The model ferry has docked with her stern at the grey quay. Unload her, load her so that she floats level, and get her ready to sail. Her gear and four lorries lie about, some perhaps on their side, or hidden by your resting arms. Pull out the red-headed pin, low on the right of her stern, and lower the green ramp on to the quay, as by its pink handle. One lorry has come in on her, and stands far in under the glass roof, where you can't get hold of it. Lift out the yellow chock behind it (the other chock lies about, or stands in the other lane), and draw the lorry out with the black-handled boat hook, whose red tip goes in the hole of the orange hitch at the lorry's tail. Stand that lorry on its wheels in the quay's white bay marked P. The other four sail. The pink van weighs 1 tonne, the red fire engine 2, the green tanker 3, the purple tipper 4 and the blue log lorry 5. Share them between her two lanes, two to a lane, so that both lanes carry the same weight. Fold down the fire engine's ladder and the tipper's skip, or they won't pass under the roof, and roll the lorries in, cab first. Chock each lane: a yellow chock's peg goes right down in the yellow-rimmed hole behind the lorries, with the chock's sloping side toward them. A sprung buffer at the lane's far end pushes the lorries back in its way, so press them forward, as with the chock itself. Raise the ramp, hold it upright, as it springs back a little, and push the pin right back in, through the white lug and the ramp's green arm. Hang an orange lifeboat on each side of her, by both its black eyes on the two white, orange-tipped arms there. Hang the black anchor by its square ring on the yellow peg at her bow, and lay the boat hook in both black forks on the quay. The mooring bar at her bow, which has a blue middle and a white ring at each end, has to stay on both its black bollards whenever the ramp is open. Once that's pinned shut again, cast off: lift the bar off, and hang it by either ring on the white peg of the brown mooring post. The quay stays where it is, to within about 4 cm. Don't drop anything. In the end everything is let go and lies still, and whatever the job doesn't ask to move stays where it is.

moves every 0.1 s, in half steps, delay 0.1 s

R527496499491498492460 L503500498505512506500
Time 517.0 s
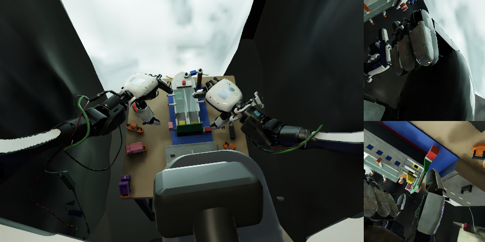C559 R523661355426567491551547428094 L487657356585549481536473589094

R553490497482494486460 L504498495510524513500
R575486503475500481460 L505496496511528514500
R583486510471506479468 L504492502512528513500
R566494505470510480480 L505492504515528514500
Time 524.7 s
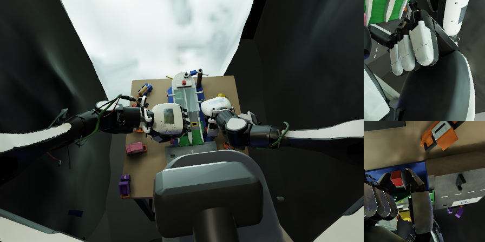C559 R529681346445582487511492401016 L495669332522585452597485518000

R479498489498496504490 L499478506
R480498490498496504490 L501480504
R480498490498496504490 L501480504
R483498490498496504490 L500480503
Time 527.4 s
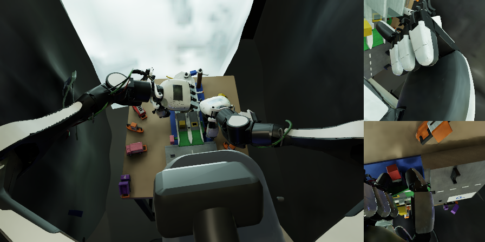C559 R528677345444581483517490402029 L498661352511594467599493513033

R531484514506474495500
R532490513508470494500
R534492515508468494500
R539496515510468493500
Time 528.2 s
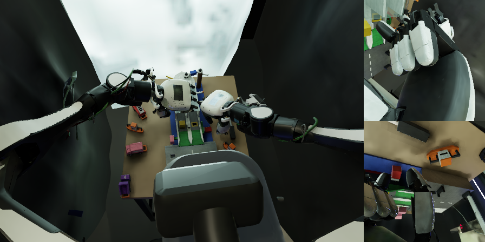C559 R533674346461586468559497420030 L498661352511594467599493513033

R539498515511468492500
R538498517512470493500
R536500515512470496500
R534500512510470497500
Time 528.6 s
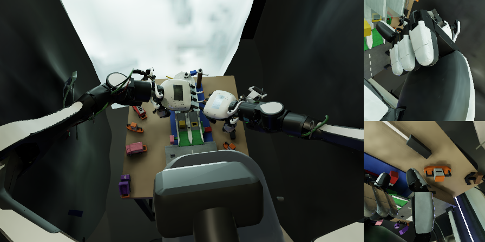C559 R537674347475591467579499438030 L498661352511594467599493513033

R536500511509470496500
R536500515512468493500
R535500516514468495500
R536500515514468495500
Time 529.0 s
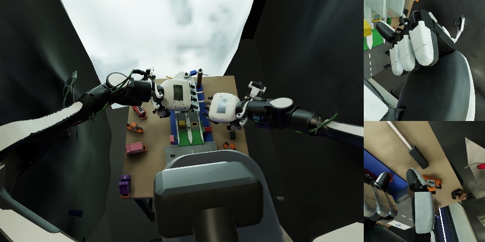C559 R541674348485594469593502463030 L498661352511594467599493513033

R535500513514468495500
R536500515514470495500
R534500515512472496500
R531500514510474497500
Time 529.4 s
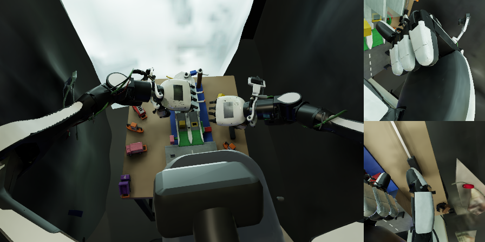C559 R545673349494597475599502487030 L498661352511594467599493513033

R527500512509482498500
R524502512509482498500
R524502512510476497500
R524502512509480496500
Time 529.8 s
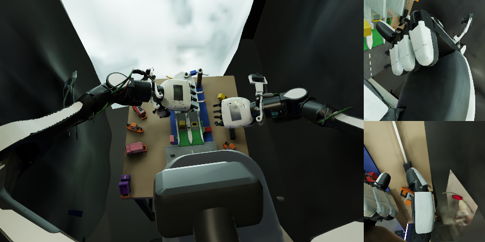C559 R548673350498598481600503505030 L498661352511594467599493513033

R517502512505494496500
R510500510
R509500508
R509500508
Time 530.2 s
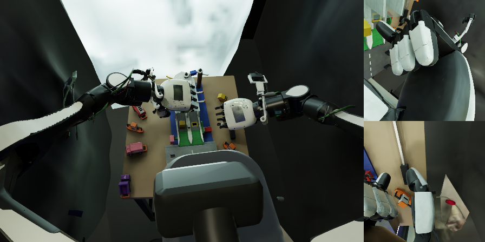C559 R549673350500598482600502509030 L498661352511594467599493513033

R510500510
R508500507
R506500505
R504500502
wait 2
L513510488
L526520475
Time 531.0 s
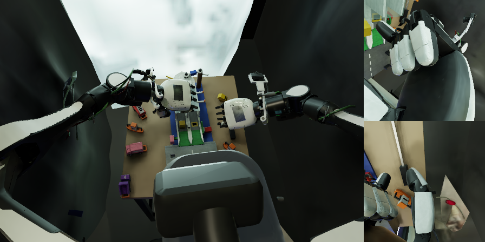C559 R549673350500598482600501509030 L499661352512594467599493513033

L527534472
L522542473
L511530484
L504524492
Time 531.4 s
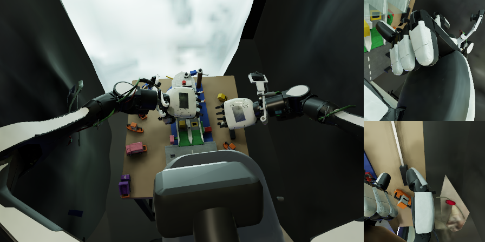C559 R549673350500598482600501509030 L503666348512594468599492513033

L504522495
L502518496
L499512496
L500504500500498500464
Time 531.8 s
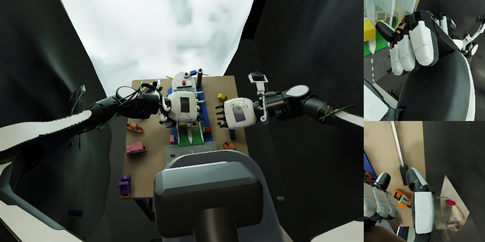C559 R549673350500598482600501509030 L503669347511594467599492512033

L498502501500498500464
L497502500500500500478
L497502500500500500485
L499502498500500500485
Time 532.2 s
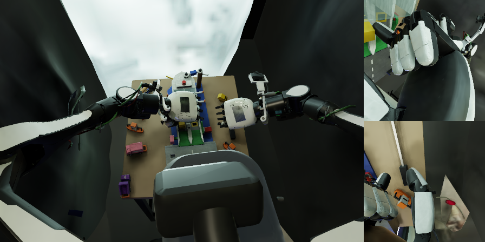C559 R549673350500598482600501509030 L503670348512594468599492513019

L499502498500500500485
L499478498
L500452500
L501458502
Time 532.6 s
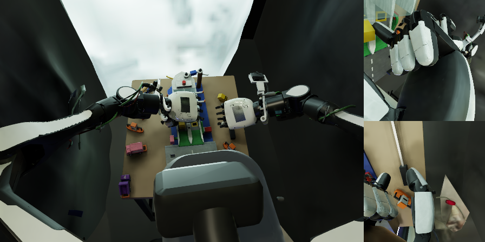C559 R549673350500598482600501509030 L503668347511594467599493513019

L501474504
L500492503
L498496501
hold
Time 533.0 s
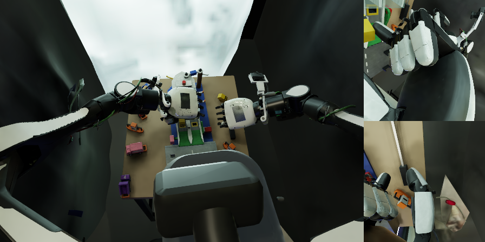C559 R549673350500598482600501509030 L503664347511594467599492513019

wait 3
L497480480498500497490
L491464459494498495490
L484464439492498493490
L476474433492498493490
L474482432491498494490
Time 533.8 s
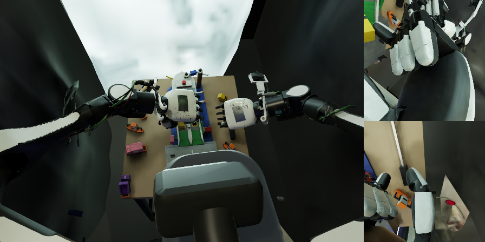C559 R549673350500598482600501509030 L502658337516591462598489514019

L472498431491496494490
L475510434491496494490
L474518437490496497490
L480514457492498499490
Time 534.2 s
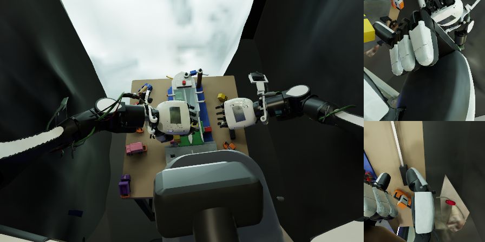C559 R549673350500598482600501509030 L499658325521588458598485516019

L484518469493498500490
L490522477
L490524477
L494522479494500499490
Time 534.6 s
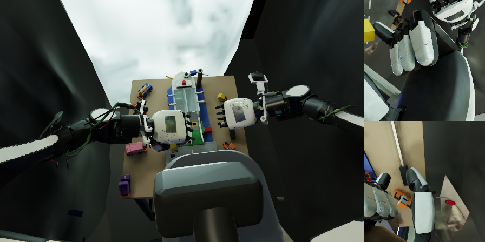C559 R549673350500598482600501509030 L497662321521587456597485517019

L495516486
L497516492
L498516497
L498518497
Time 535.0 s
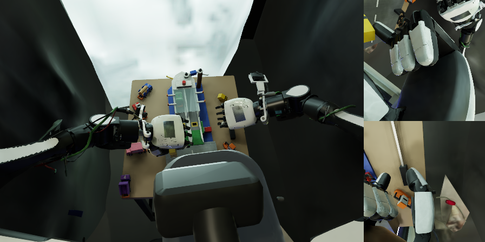C559 R549673350500598482600501509030 L496664319522587455597485518018

L500518497
L500514497
L500508497
L502504499
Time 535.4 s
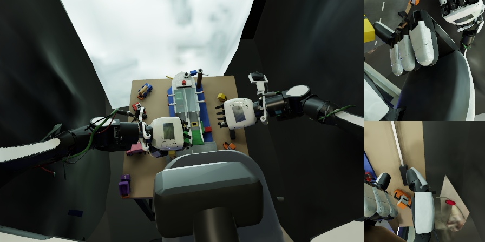C559 R549673350500598482600501509030 L496666319522587455597485518018

hold
hold
hold
hold
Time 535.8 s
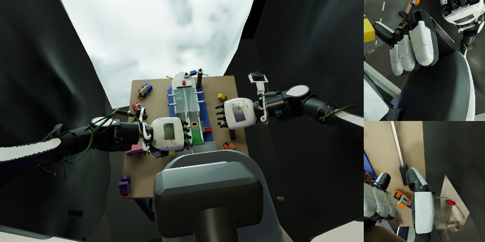C559 R549673350500598482600501509030 L496667319522586455597485518018

hold
L499504498
L497510500
L496510501
L494508502
L492506506
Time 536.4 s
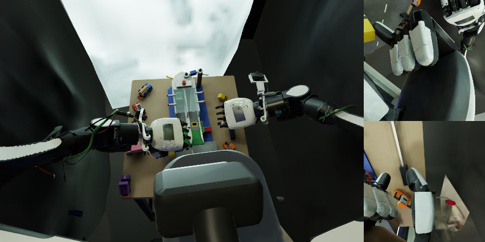C559 R549673350500598482600501509030 L495668319522586454597484518018

L489504508
L487506510
L492506509
L497508502505500506490
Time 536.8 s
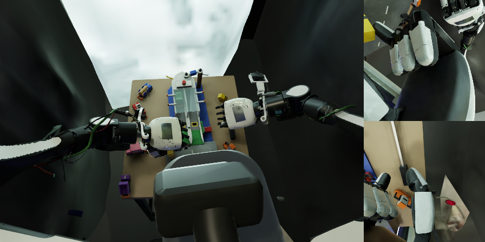C559 R549673350500598482600501509030 L495668320523586454597484517018

L500510500508500511490
L502508496512500516490
L504506495513498518490
L504506495515498519490
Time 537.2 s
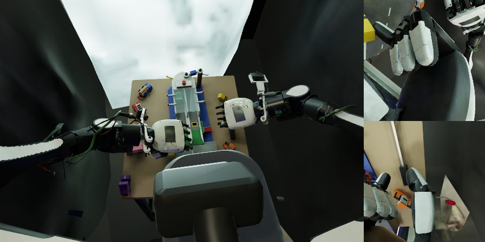C559 R549673350500598482600501509030 L495669319515590460598490515018

L505506494515500519490
L502504496510500513490
L500504497504498505490
L499504498
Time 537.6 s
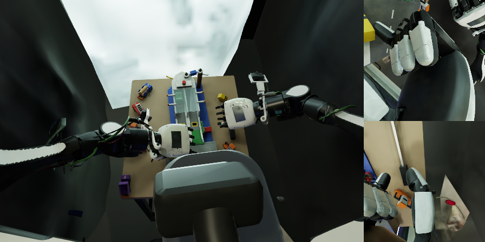C559 R549673350500598482600501509030 L496670319508594466599497516018

L497504500
L497504500
L497504500
L497504500
L497504500
R503522500 L500502500500500503514
R504542499 L500500500500500503513
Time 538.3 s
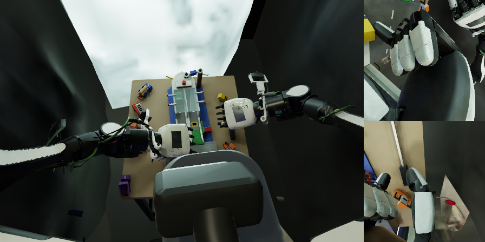C559 R550674351500599483600501509030 L496670319508594466599497516018

R506554495 L498478504500500500510
R500552493 L494452509500500500506
R498540494 L470444517503500498505
R496532495 L448448524505500496500
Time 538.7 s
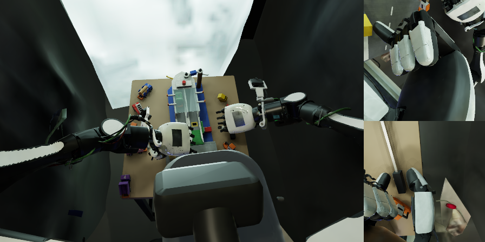C559 R551682351500599484600501508030 L495666318506593464599500515022

R498520497 L448468517
R496510498 L440476520
R496506498 L432480519
R496506498 L429480516
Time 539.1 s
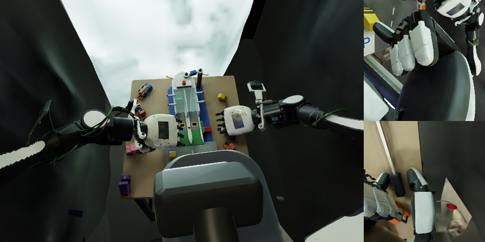C559 R551684351500599483600501508030 L485660321506593464599498513022

R496506498500500500468 L423480521
R496506498500500500468 L429482519
R495504496498500501482 L438484517
R498500497498498501490 L450486513
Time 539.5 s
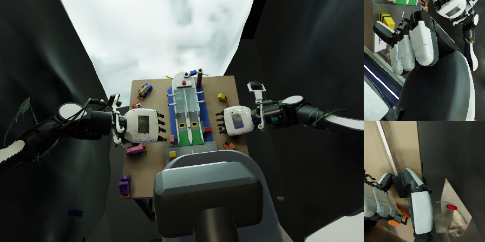C559 R551685351500599484600501508014 L472658324506593465599499514022

R498490497500498500490 L470490507
R500480497500500500490 L488492504
R500474500 L498494501
R504474502 L502494499
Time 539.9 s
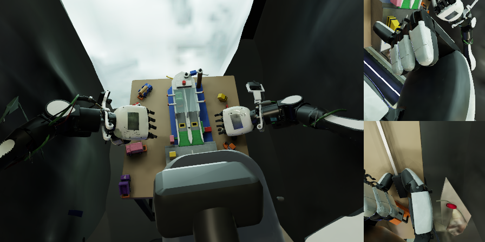C559 R550684350501598482600501508014 L468657325506594465599499515022

R505474506 L503496500
R505476506 L501496502
R505476506
R505476506
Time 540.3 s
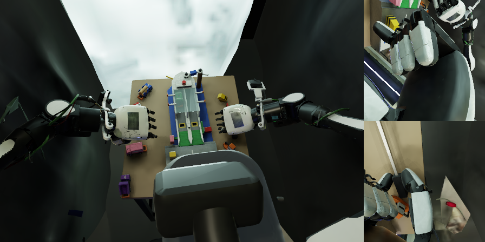C559 R550681350501598482600501509014 L468657325507593465599499515022

R505480506
R505488504
R505492504
R505494504
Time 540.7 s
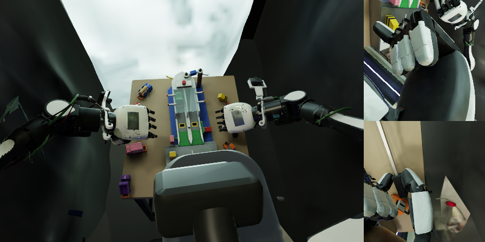C559 R550679350501598482600501508014 L468656325507594465599498515022

R505494504
R505494504
R505494504
R501496502
hold
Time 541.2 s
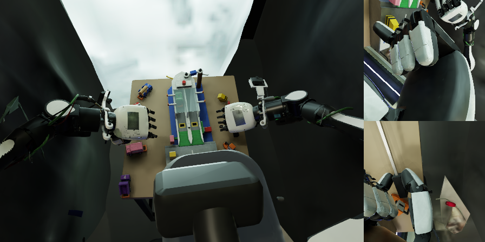C559 R551679350501598483600501508014 L468656325507594465599498515022

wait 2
R488480484
R477462467
R457442447
R447434437
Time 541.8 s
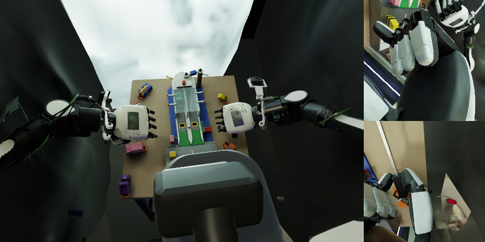C559 R548674346501598482600500507014 L468656325507594465599498515022

R442440441
R443452448
R446462455
R441470459
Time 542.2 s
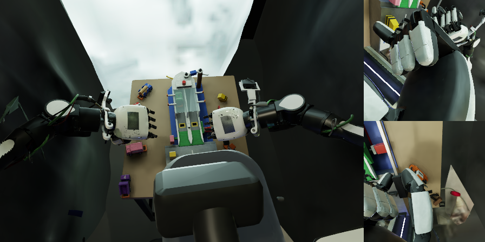C559 R538665335501598481600501508014 L468656325507594465599498515022

R434476460
R431480462
R426494466
R421504469501494502490
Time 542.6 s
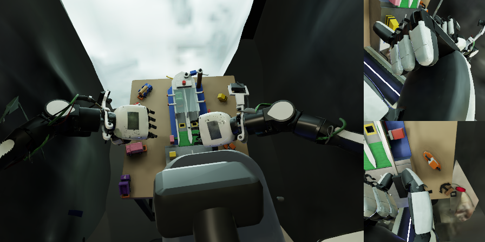C559 R526661328500598482600501506014 L468656325507594465599498515022

R425510471
R445506481
R457512490
R465520497
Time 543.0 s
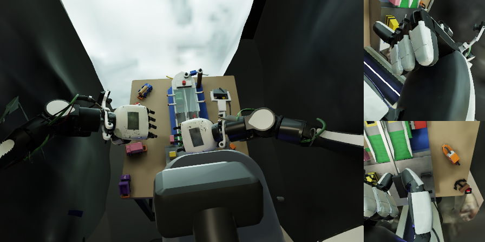C559 R516662325500598482600501508014 L468656325507594465599498515022

R470524500
R473522498
R478518497
R482516499
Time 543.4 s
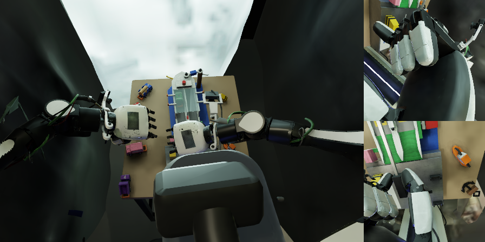C559 R510665325500599483600502509014 L468656325507594465599498515022

R484514499
R484514499
R484512499
R486512498
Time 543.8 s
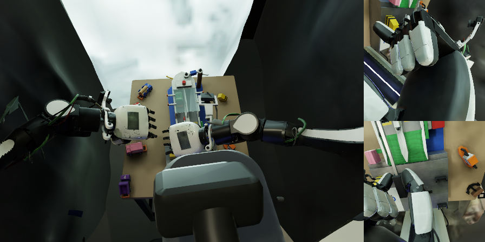C559 R508667325500599483600502509014 L468656325507594465599498515022

R492508499
R497504500
hold
hold
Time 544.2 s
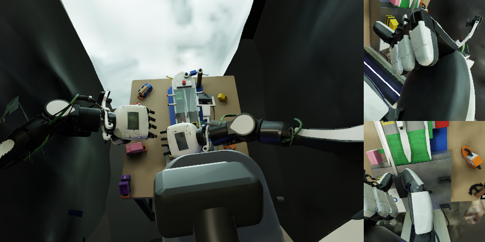C559 R507668325500598483600502509014 L468656325507594465599498515022

R497504522
R495504544
R492502562
R491500567
R490500566
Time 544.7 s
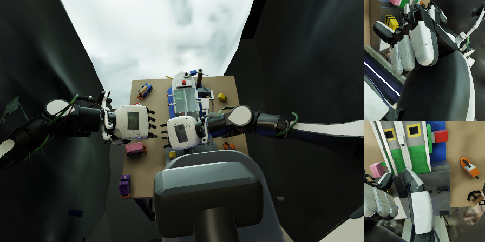C559 R507669334501598483600501508014 L468656325507594465599498515022

R489500561
R491498547
R491498534
R492506516493500500490
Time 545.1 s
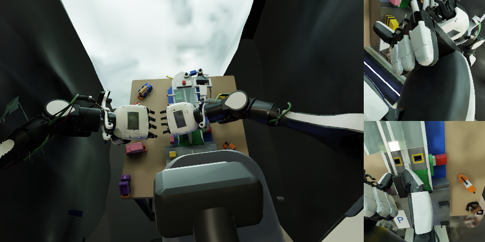C559 R506669343501598483600501508014 L468656325507594465599498515022

R494514505487498500490
R498512494492500499490
R501506484
R505502464
